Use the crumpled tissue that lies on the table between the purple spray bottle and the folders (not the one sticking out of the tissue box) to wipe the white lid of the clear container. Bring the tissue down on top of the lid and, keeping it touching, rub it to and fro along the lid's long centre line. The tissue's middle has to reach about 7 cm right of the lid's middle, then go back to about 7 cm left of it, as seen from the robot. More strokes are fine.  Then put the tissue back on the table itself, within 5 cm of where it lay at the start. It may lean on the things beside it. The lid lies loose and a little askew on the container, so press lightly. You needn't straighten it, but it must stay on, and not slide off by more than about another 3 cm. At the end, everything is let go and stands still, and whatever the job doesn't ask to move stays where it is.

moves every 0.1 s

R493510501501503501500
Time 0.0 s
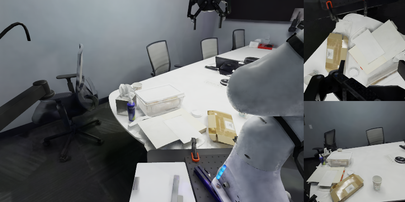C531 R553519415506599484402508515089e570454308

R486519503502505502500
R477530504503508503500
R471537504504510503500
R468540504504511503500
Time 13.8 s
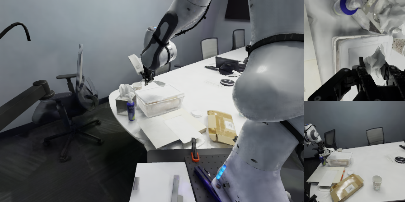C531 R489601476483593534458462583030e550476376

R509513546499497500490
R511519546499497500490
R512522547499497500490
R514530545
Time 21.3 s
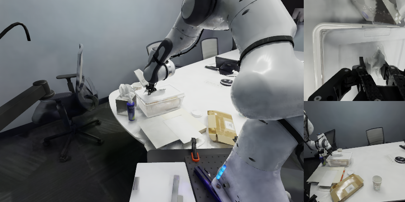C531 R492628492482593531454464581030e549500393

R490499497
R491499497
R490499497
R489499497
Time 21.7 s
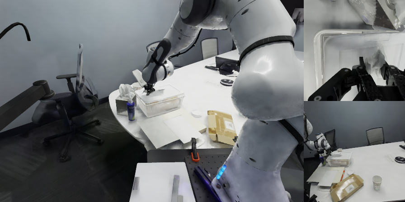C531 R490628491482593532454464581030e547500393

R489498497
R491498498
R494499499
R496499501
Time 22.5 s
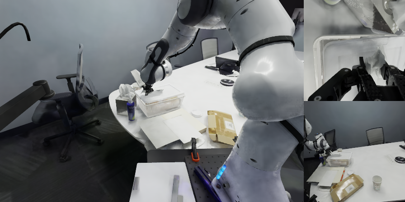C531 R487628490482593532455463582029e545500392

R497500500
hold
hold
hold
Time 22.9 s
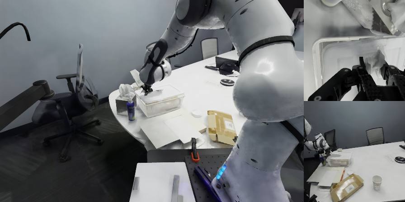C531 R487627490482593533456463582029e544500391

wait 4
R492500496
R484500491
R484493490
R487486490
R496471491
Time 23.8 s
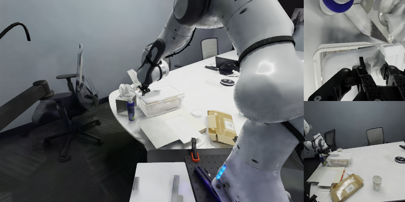C531 R482626488481593533456462582029e542498390

R504460491
R507454477
R508454462498502498490
R503468449498503498490
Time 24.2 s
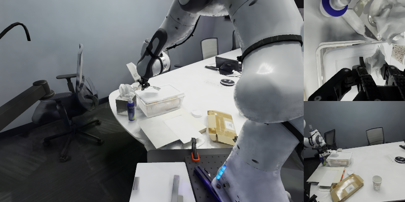C531 R482614484481592535457460581029e543489384

R499481442498503498490
R495491441498503498490
R497496458
R496498462
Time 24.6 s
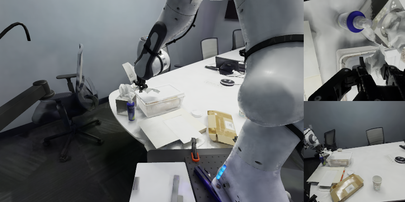C531 R480611468483593533460463584029e540480375

R496498463501501499490
R494498458501501499490
R494498467
R492502466501501499490
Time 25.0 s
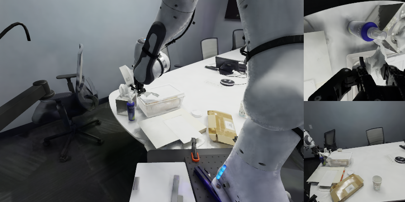C531 R478611457484593533462463585029e537476369

R491506466
R489510462501501499490
R488523471
R489533483
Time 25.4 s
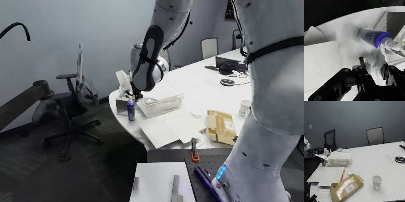C531 R475615446485593533464464586029e532476365

R490542496
R492550509
R492555516502498499490
R490549520502498499490
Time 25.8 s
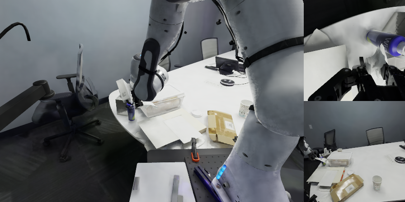C531 R476626445485593533465464586029e526483367

R488549521502497499490
R487550521502497500490
R488548518
R489546515
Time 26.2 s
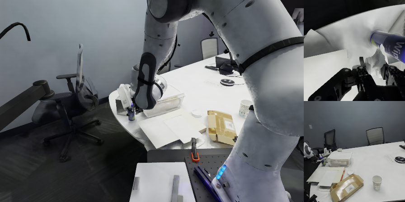C531 R475638448486593534464464586029e521492371

R490536513
R490531511
R491528510
R491526509
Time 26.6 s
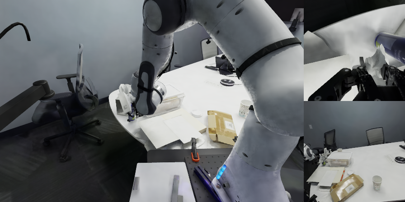C531 R475645449486593534463463585029e518499374

R492524508
R492522507
R492520507
R493520507
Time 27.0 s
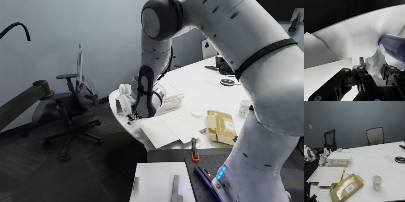C531 R474649449486593534463463585029e517502375

R493519506
R493520506
R493518506
R493515506
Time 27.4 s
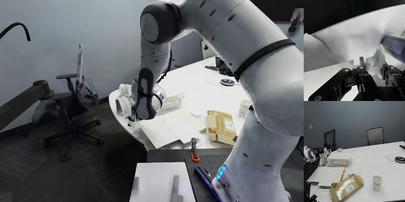C531 R474652449486593534463463585029e516505375

R493512505
R493511505
R493510505
R494509504
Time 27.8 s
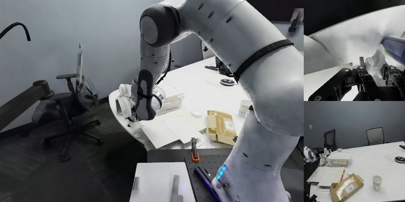C531 R474653450485593534463463585029e515506376

R496507502
R497504501
R498502499
R498499499
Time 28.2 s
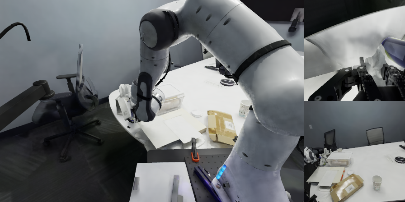C531 R473655451485593535463462585028e515508377

R499498498
R500498498
R501498498
R501498499
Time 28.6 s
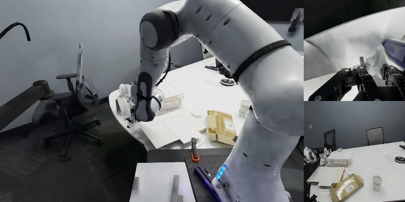C531 R472655451484593534463462585028e515509377

R502498499
R502498499
R501498499
R501498498
R501498498
R501498498
R501498499
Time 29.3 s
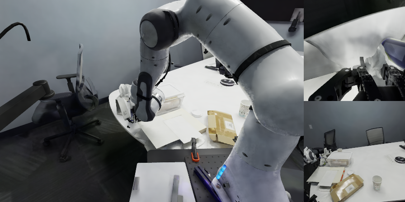C531 R472655451484593534463462585028e515508377

R501498498
R502499498
R502499498
hold
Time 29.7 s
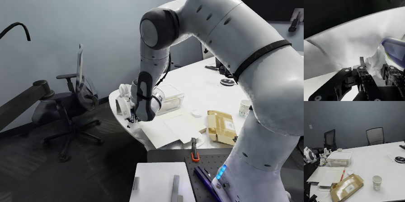C531 R473655451484593534463462585028e515508377

hold
hold
hold
hold
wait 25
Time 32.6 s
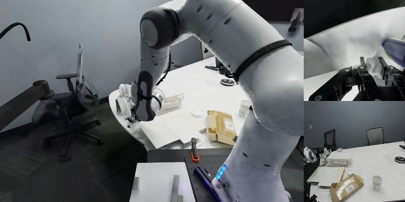C531 R473655450485593534462463585027e516508377

hold
hold
hold
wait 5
R500501500500500500520
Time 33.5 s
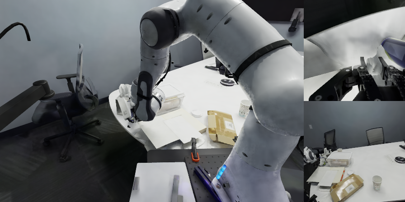C531 R473655451485593534462463585027e516508377

R500501500500500500520
R500501500500500500520
R500501500500500500512
hold
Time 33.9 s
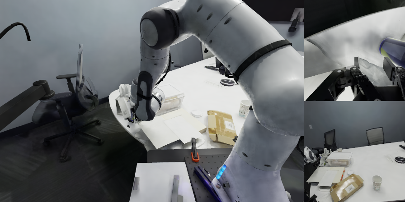C531 R473654451485593534462462585047e516508377

hold
hold
hold
hold
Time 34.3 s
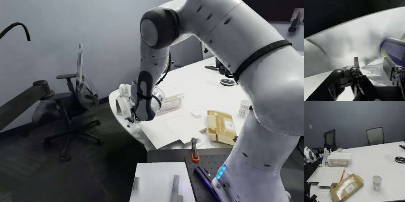C531 R473654451485593534462463585047e516508377

hold
hold
hold
R500492498
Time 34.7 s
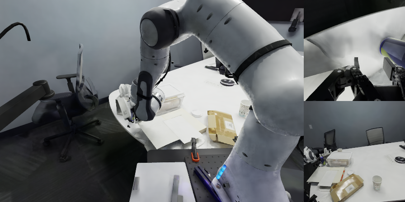C531 R473655451485593534462463585047e516507377

R499484496
R499473493
R499464491
R502451485
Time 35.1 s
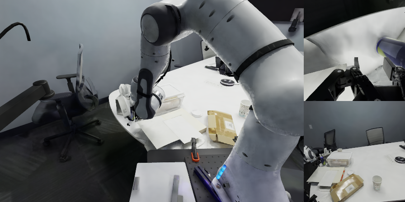C531 R472650451484592535463462585047e517504375

R505443480
R509436474
R512432471
R513437472
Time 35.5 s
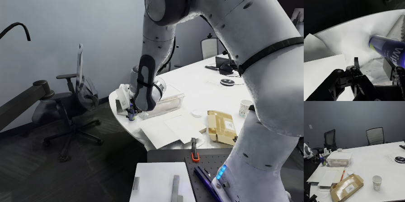C531 R473635446484592535463462584047e520491370

R513444474
R511461480
R509475486
R506486491
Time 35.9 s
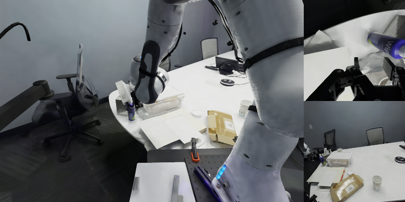C531 R475625442484593534463463585047e525481365

R504492494
R502494496
R500493498
R499493498
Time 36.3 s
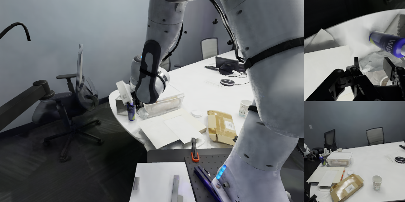C531 R476625441485593534462463585047e525480364

R499494499
R500496499
hold
hold
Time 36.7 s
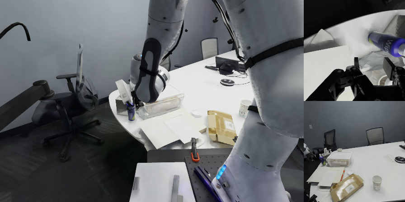C531 R476623441485593534462463585047e525479363

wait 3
R501503502501497498500
R502505504502493497500
R505509506504486494500
R507513508506481492500
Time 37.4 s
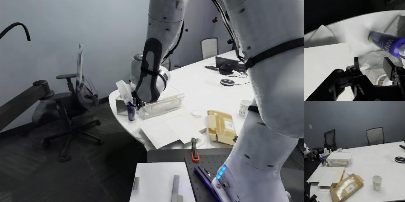C531 R477623441486593535455463581047e525480363

R508517510507477491500
R507519512508475491500
R505520513508474491505
R504520514509473491505
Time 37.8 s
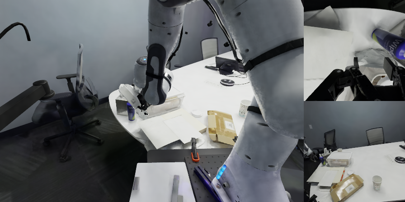C531 R482627443488592537434464566050e522482363

R502520515509473491505
R501520515509472491500
R501521515509472490500
R501521515509472490500
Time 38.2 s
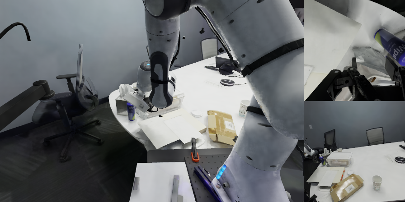C531 R485630445488590541416468545053e517487363

R501521515508472490500
R501521515508472490500
R501521515508472491506
R502521514508471491506
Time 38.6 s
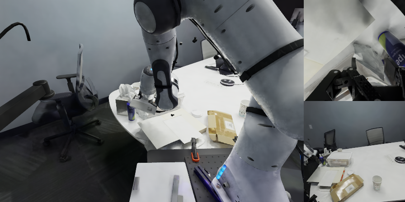C531 R488634448487589544405476520057e512494363

R502522513508471490506
R502522513508471490500
R501523512508471490500e484538506
R501522511508472491500e488535508
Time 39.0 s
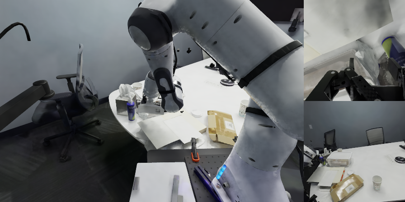C531 R490638451485587546401486494061e508501363

R499518509506478493500
R499516510506482495500
R499514511505483496500
R499513511505483496500e498522511
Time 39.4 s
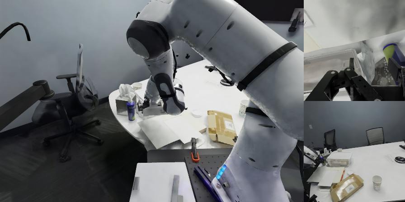C531 R492641452483587547403494477061e506506364

R499513510505485497500e500519512
R499513509504486497500
R499514508504486497500
R497513506503489499500e511508520
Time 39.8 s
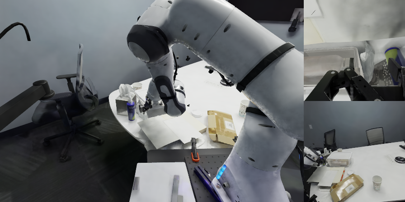C531 R493643454483586548406501465061e506508365

R495511505502492501500e510507518
R494509503501495502500
R494505503501496503500
R493503503501497503500
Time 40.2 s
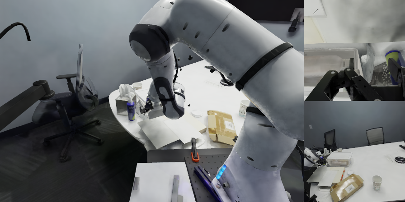C531 R494644455482586548408502462061e507509368

R493503503501497503500
R495504502500498502500
R498503502
R499502502
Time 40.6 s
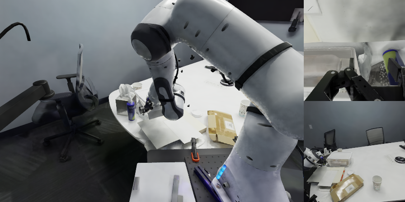C531 R492645455479585548408500460061e508509369

hold
hold
R500502499
R500502499
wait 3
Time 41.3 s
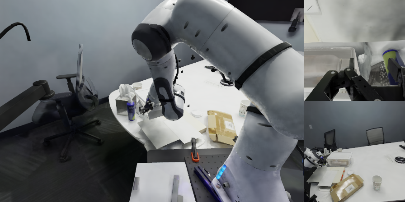C531 R492645455479585548408500460061e509510370

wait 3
R500507506
R500514513
R500520518500500500490
R501523520500501500490
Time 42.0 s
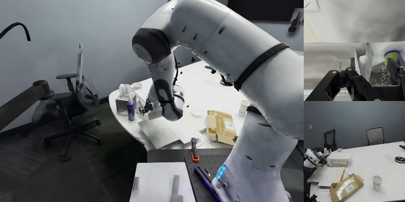C531 R492648458479585548409501459055e509513372

R501521518500501500493e513516521
R499519515e513512519
R498516512
R498512510
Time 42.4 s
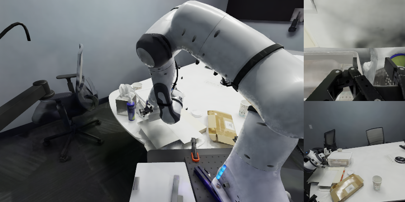C531 R491653461478584549409500459051e511517376

R499508509
R500508508
R500509507
R500510507
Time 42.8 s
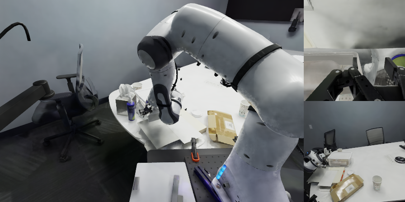C531 R491655463478584549409500459051e512519378

R500510507e509504510
R501508506499501499460e509502510
R502505504499500499460
R503503503499500499460
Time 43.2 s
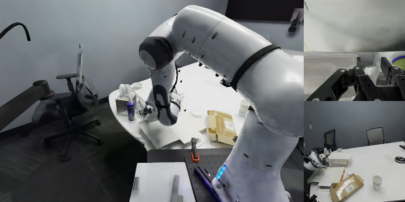C531 R490657464478584549409499459034e513521379

R503501503499500499462
R502501502499500499472
R502501502499500499474
R503501502499501499474
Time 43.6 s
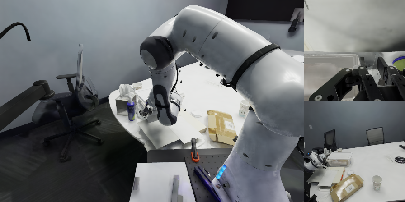C531 R490658464478585549409499459027e514521380

R503500501499501499474
R502499500
R502498500
R502498500
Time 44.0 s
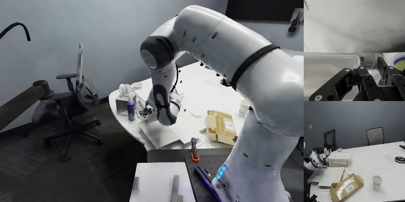C531 R490658465478585548408500460027e514521380

R502498500
R502498500
R501498499
R501498499
R501498498
R501499498
R501499498
R501499498
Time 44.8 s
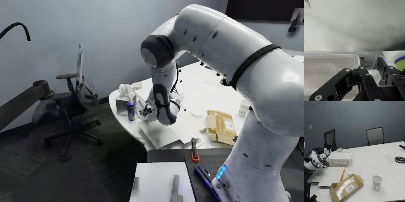C531 R491658465479585548408500460026e515520380

hold
hold
hold
hold
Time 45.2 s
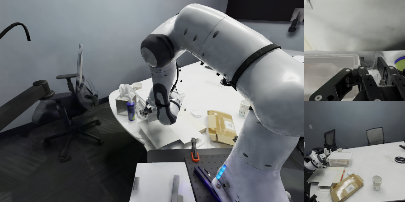C531 R491657465479585548408500460026e515519380

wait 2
R497498494497503499490
R495495489494507498490
R492492483491512497490
R490488480490516497490
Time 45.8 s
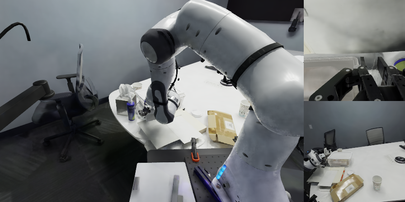C531 R490657462485588545406501466026e515516379

R488487478489518498490
R488487478490519498490
R488489479491520500490
R488492481493521501490
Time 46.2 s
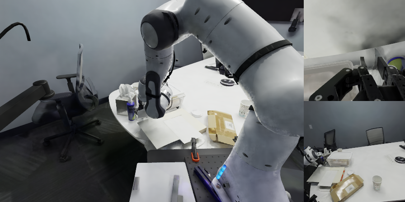C531 R486653457494592537402501481026e516507377

R492496486495517501490
R492498487496516501490
R492500489497515501490
R491500489498515500490
